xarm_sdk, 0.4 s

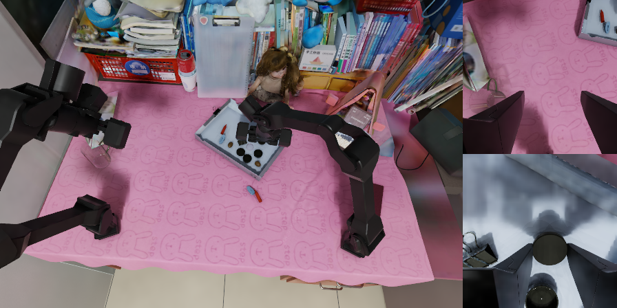R 351 -97 29, 34 -3 -94, -10 -100 0, 28. L 187 323 283, 48 -16 -86, -31 -95 0, 51. Camera -183 -1 830, 50 1 -87, 6 -100 2
right.set_servo_cartesian([350.8, -96.6, 29.1, -179.8, -19.9, -5.7])
right.set_gripper_position(277)
left.set_servo_cartesian([186.8, 322.9, 283.0, 179.9, -30.5, -17.8])
left.set_gripper_position(501)

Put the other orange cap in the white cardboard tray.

right.set_servo_cartesian([350.7, -96.8, 38.3, -179.8, -20.0, -5.7])
right.set_gripper_position(418)
left.set_servo_cartesian([186.9, 322.9, 282.9, 179.9, -30.5, -17.8])
left.set_gripper_position(504)
